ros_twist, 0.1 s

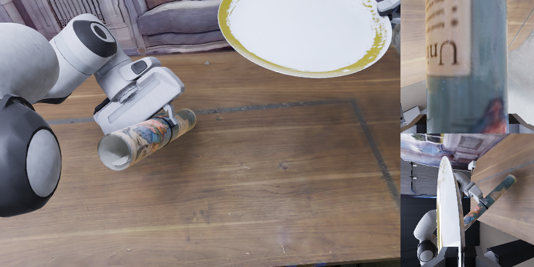R 498 -330 515, 0 93 -37, 0 -37 -93, 5. L 525 42 227, -69 -53 -49, 22 -80 56, 59. Camera 15 5 875, 61 -6 -79, -10 -100 0

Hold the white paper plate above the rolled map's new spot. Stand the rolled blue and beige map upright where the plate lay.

right_twist: {linear: {x: 0.000, y: 0.000, z: 0.000}, angular: {x: 0.00, y: 0.00, z: 0.00}}
right_gripper: {position: 0.000}
left_twist: {linear: {x: -0.038, y: -0.070, z: 0.062}, angular: {x: -0.02, y: 0.51, z: 0.52}}
left_gripper: {position: 0.019}
